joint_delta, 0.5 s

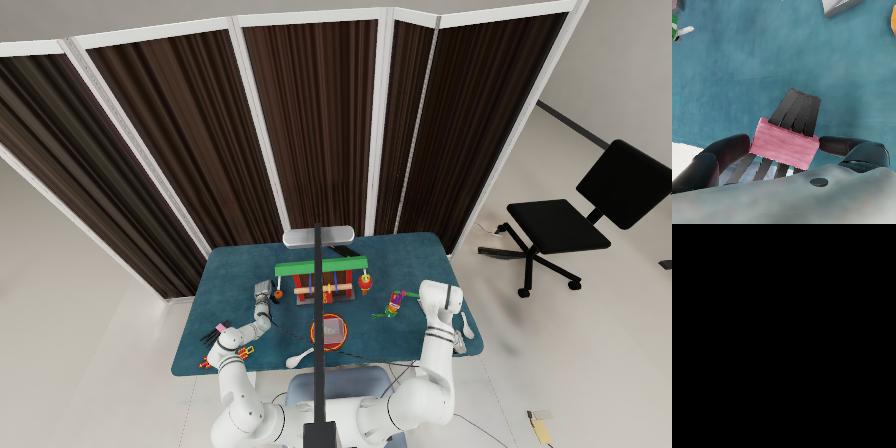R joints 76 -62 -41 -104 -132 -21 -166, 272 -447 87, 38 50 -78, 3 -85 -53, 55, tips 0 94 122, -9 138 139, -14 82 80, -29 82 69, -48 84 66. L joints -57 -96 -12 -48 17 36 27, 568 282 58, 14 -48 -87, 96 30 -1, 90, tips -1 72 131, 10 153 139, 14 82 76, 29 81 63, 47 85 58. Camera -106 -20 1255, 69 -2 -73, -7 -100 -4

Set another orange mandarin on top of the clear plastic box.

R396579520550511710517455t500500500i500500500 L500500500500500500500505t500501500i500499500m500500500
